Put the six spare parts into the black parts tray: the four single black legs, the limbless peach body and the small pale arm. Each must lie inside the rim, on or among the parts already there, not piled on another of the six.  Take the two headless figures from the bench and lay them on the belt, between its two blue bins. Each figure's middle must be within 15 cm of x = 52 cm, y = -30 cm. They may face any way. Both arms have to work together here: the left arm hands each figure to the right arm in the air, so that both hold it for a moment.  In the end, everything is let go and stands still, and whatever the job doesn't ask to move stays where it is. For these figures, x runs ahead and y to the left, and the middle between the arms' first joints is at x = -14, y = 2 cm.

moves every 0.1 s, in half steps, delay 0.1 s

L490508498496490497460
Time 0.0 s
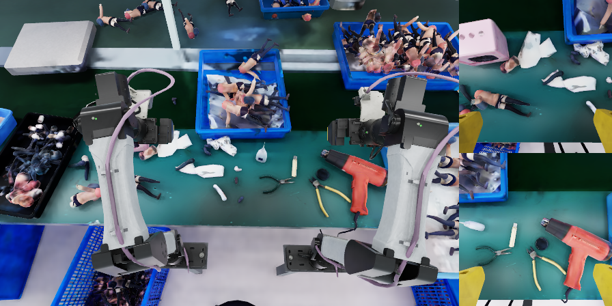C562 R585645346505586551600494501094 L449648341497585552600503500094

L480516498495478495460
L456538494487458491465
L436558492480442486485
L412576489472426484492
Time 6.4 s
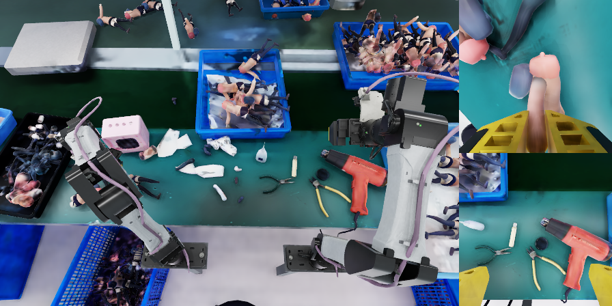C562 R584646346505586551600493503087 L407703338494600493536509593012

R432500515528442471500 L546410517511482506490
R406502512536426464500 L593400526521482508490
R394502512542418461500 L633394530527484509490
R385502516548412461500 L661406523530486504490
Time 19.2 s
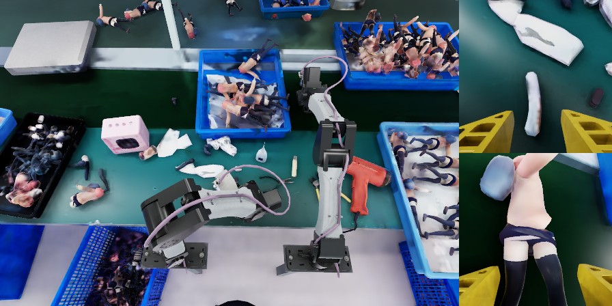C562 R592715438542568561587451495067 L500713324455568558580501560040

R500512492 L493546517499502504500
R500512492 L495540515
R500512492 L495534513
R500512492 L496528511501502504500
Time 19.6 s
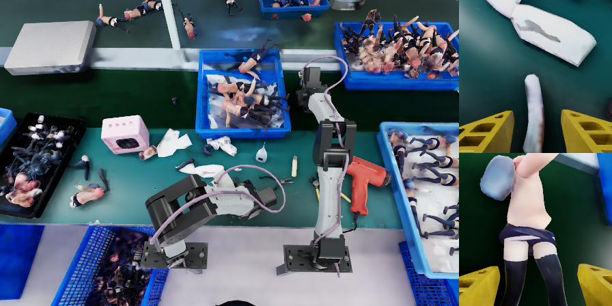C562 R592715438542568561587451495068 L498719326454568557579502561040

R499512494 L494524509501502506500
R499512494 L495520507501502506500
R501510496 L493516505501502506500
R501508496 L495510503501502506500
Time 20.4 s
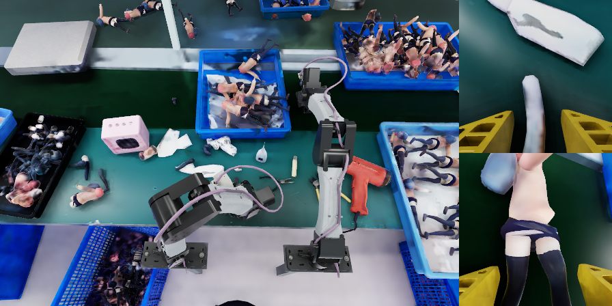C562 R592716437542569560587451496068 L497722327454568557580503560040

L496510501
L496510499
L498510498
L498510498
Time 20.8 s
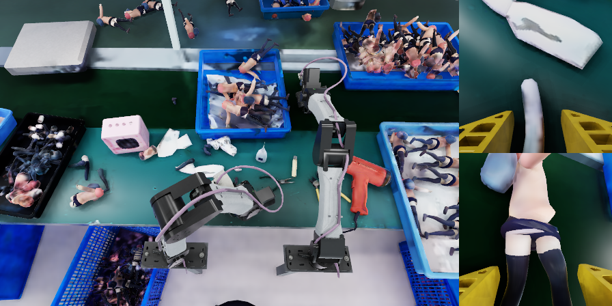C562 R592716437542569559587451496068 L497722327453566559580503560040

L498510498
L499510496
L499510494
L499510494
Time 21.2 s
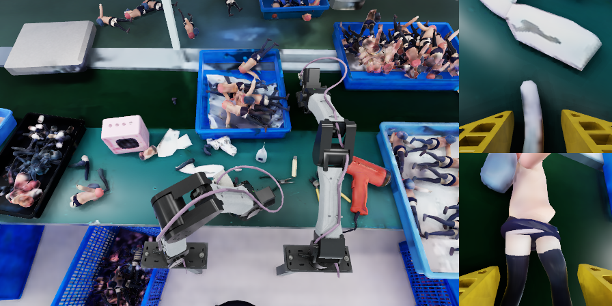C562 R592716437542569559587451496068 L497722328453565559580503560040

L499502494494500499460
L499494494494500499460
R500500500 L496494491493500503483
R500502500 L490494488493500505487
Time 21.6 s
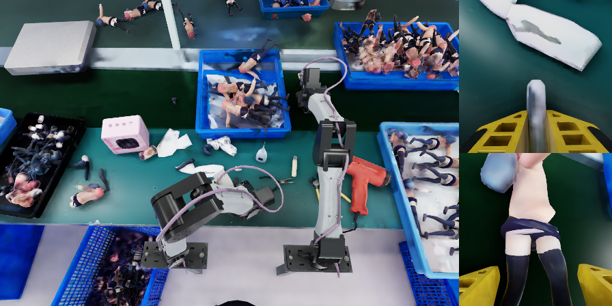C562 R592716437542569559587451496068 L497722328453565559580503560013

R497492493498500500500 L485480485490500508487
R494480487 L479464482487500512487
R484442478502500502500 L464432485486496508490
R473402472506498503500 L455402491490492500490
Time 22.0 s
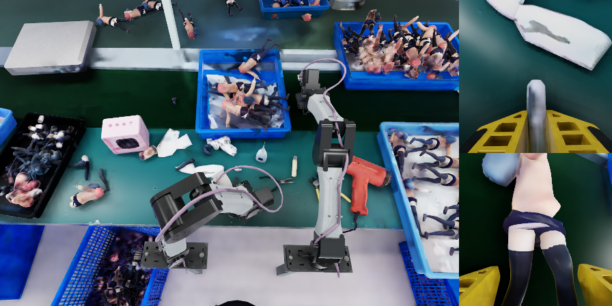C562 R592718436542570558587450497068 L495721326450566556579508560013

R469364451512494513500 L414394493491480496490
R470334435521494518500 L378402488488470498490
R484344403521492529500 L349418483486460499490
R496366387522492535500 L341430477484458501490
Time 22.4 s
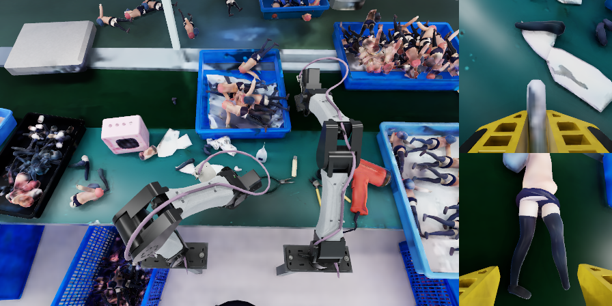C562 R587707425538573557588453501068 L482705328447570548570503572013

R492396374519490540500 L343436477484456499490
R493414370518490544500 L349438483484456497490
R476418375517486546500 L351438489489458494490
R459414378518482544500 L355436500496462491490
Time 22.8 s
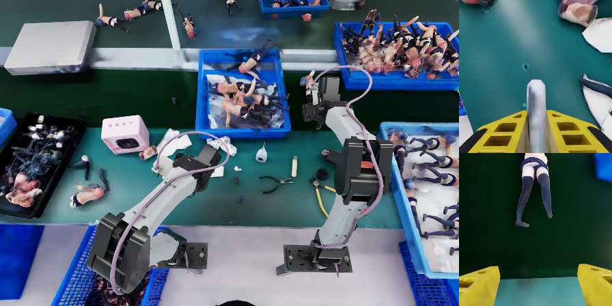C562 R587696401524577560595468503068 L454696328437573525543506590013

R448412390518480542500 L354440506502468492490
R445420395515480540500 L353444512505474493490
R448436412512482533500 L348452517509482496490
R456450424507484528500 L344454525511488498490
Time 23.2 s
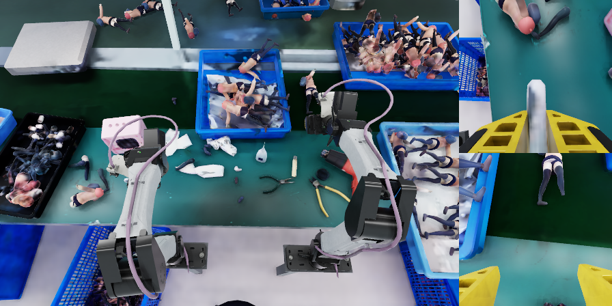C562 R582685383506575566598484509068 L427690325436577504514507599013

R466464446504488521500 L340462528510496502490
R475470460503490517500 L337462531511502504490
R484478477504494513500 L333460532513508507490
R489482482502496511500 L328456534515512509490
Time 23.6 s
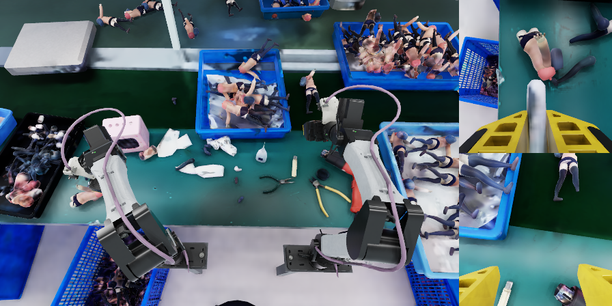C562 R578681376497574568599492514068 L401688324439579494501508600013

R494482489502498509500 L324458533516518513490
R496480491505500507500 L322460532515520515490
R496478491505500507500 L322466532513524517490
R496478491505500507500 L320470534513526519490
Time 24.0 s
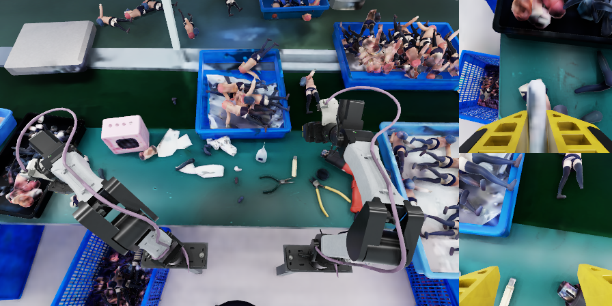C562 R577681375495574567599493515068 L374688323440580496501506600013

R497480493505500507500 L320478532513528519490
R497488495 L321486528510528520490
R498496500 L322494526508530520490
L326502525508530520490
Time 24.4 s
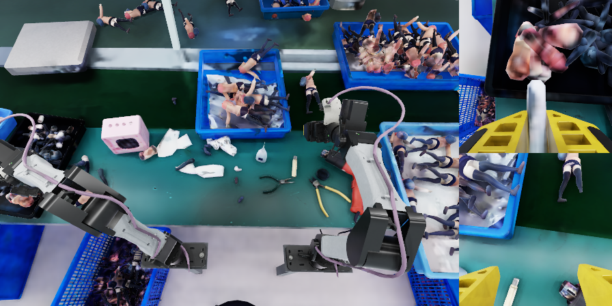C562 R577679374493572569599496515068 L347692322439579502508504600013

L332502524506530522490
L337502523506530522490
L347494523507526526490
L357490523509524528490
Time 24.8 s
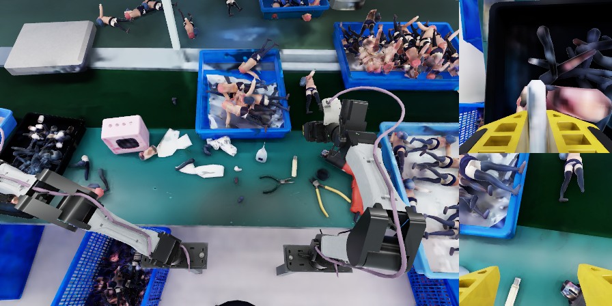C562 R576679374492572569599496515068 L321700321436576509518503598013

L392504522508520524490
L417516520506516520490
L451524521506512513490
L469522522506510513490
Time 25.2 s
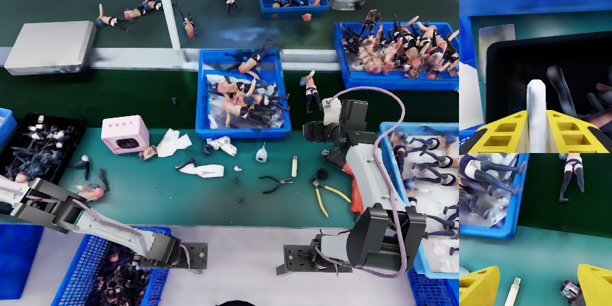C562 R576679374492572569599496515068 L305707321433573514524504597013

L478504520506508513490
L480494519506506513490
L480484519506504513490
L482486519506504511490
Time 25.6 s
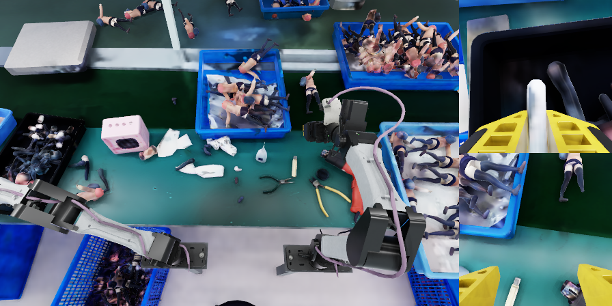C562 R576679374492572569599496515068 L305712321433573515526504596013

L484486517506504511490
L484486517506504511490
L484486517506504511490
L484484517506504509490
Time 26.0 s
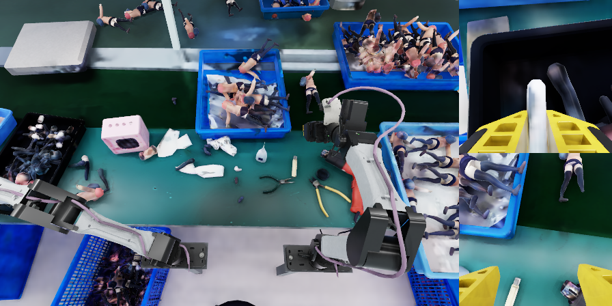C562 R576679374492572569599496515068 L304712321432572515526504596013

L487486516504504509490
L489488512503504507490
L492490509
L495492505
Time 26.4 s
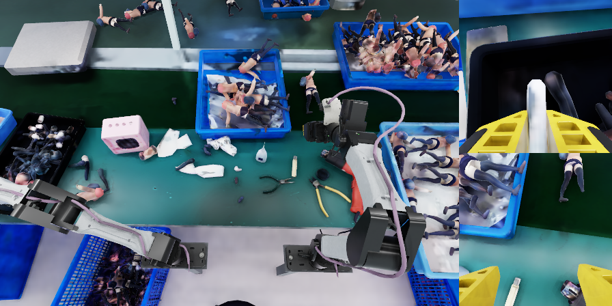C562 R576679374492572568599496515068 L303711322430569517527504596013

L497494504
L498494502
L498492500
L498492500
L498494500
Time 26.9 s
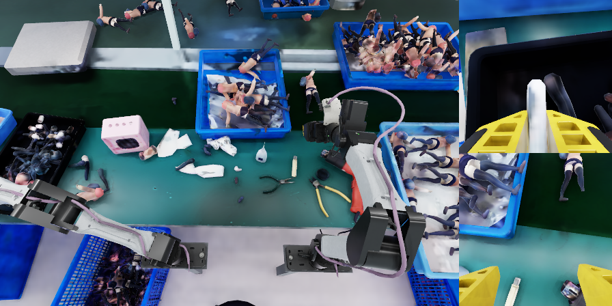C562 R576679374492573568599496515068 L302711323430569518527503596013

L500496500
hold
hold
hold
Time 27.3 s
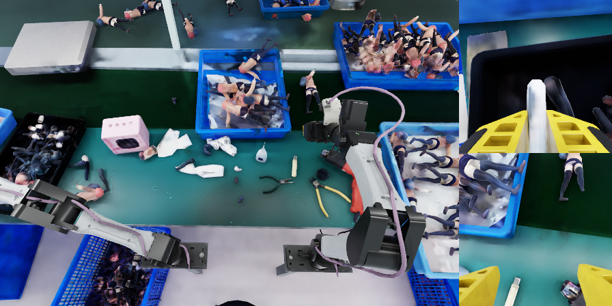C562 R577679374492573568599496515068 L302711323429568518527503596013

L502502498500498498527
L504504499500500498527
L511494494496500497521
L520486492495502495500
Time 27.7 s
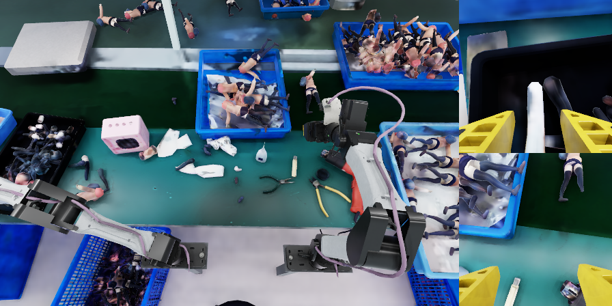C562 R577679374493573568599496515068 L302711323429568518527503596039

L542454486482512497500
L563420480472520499500
L589398485453536501500
L602388491438552504500
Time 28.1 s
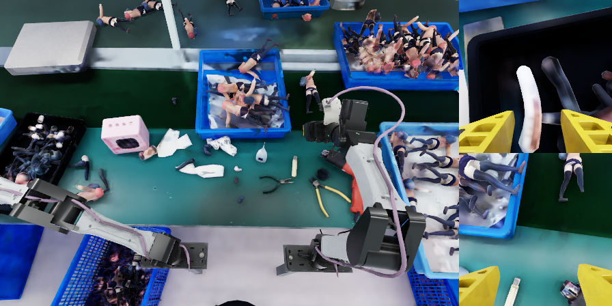C562 R577679374493572568599496515068 L308710321433573517534510594039

L612408502428564502500
L620438503421570497500
L621464495418572490500
L621472487417572488500
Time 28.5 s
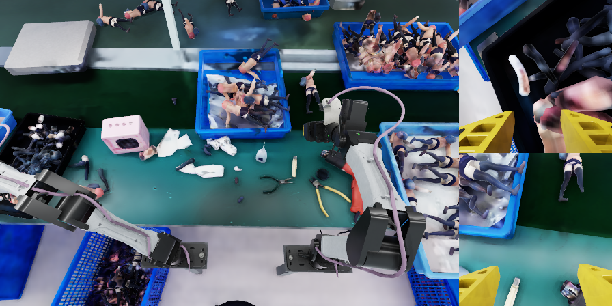C562 R577679374493572568599496515068 L323696322436576514560537571039

L617468484419574488500
L618464482421576487500
L617462484425578487500
L617466484425578485500
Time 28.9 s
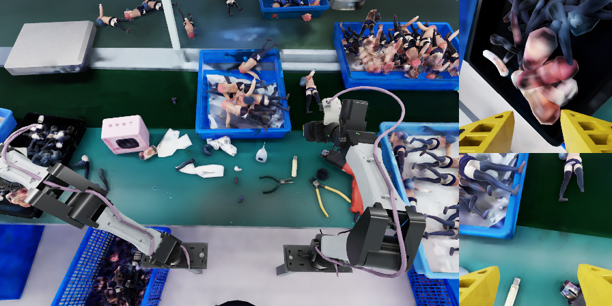C562 R577679374493573568599496515068 L338692322445583508581552526039

L618472482428578484500
L616476482428580482500
L614482480429580480500
L614484480431582478500
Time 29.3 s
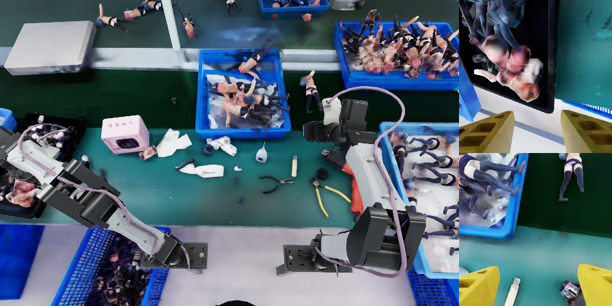C562 R577679374493573568599496515068 L353688322452588502585547475039

L612486479433582479500
L612488479435580477500
L603490482441574480500
L595494482445570481500
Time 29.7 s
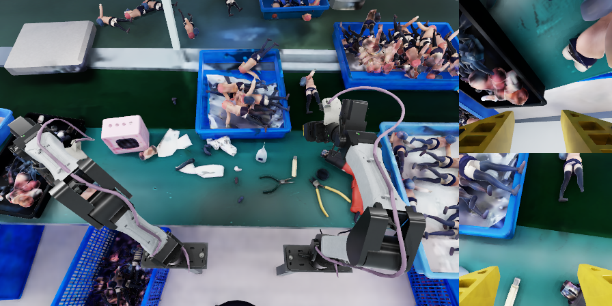C562 R577679374493573568599496515068 L366686324459591495568527431039

L579504481454556483500
L565510478462546486500
L546514472471528490500
L535516468479516492500
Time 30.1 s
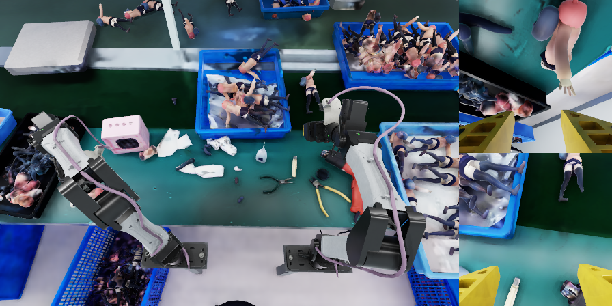C562 R577679374493573568599496515068 L375688325463592489545508411039

L521504474487508495500
L517494477492504498500
L514488480494502501500
L514488480494500501500
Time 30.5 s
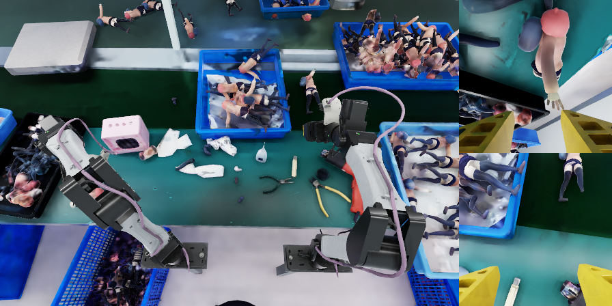C562 R577679374493573568599496515068 L377691325465593486541502409039

L514488480494500499500
L514488480
L514490482
L511494486
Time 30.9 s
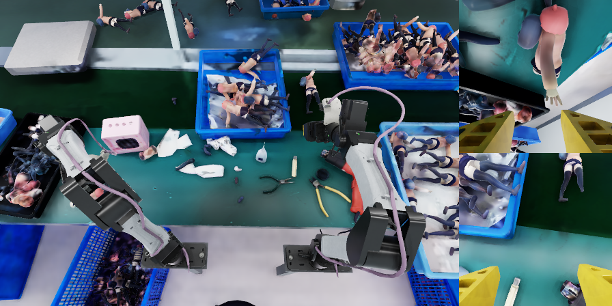C562 R577679374493573568599496515068 L377689324463592486541503409039

L509500487
L505504493
L505504497
hold
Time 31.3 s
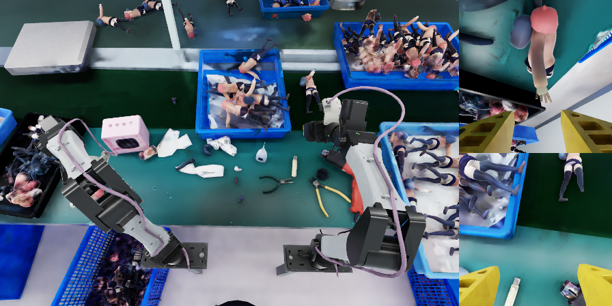C562 R577679374493573568599496515068 L378689322464592485541500409039

hold
hold
L497512504504492503500
L497526506505486505500
L495542505505486505500
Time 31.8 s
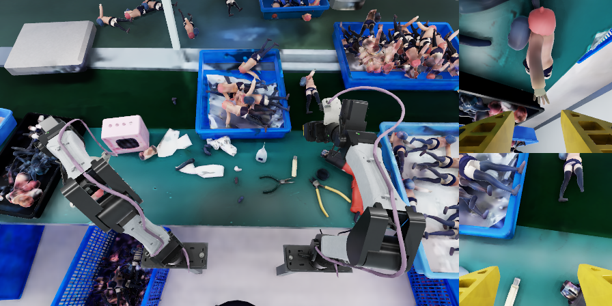C562 R577679374493573568599496515068 L379690322465592484541499409039

L493554507503490505500
L489556506504492503500
L487558504502494502500
L487548506
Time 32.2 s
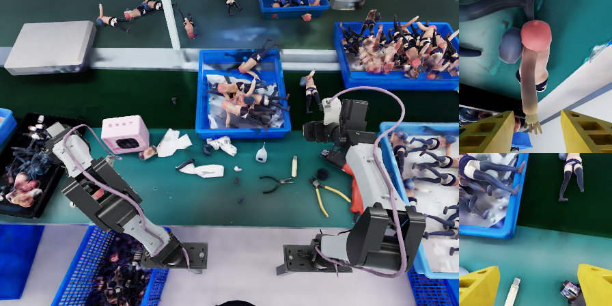C562 R577679374493572568599496515068 L380696321465592482544499410039

L489540506500496500500
L488528508
L491520506
L493518507
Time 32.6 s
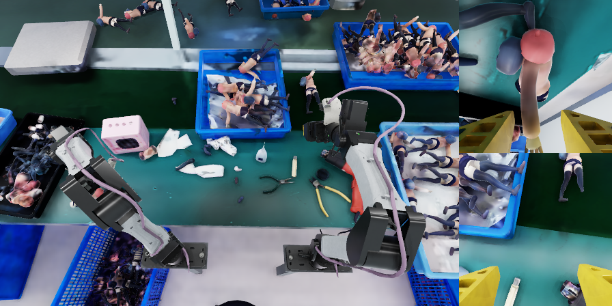C562 R577679374493572568599496515068 L380700321466592482544499410039

L493518505
L493518505
L493518503
L495514503
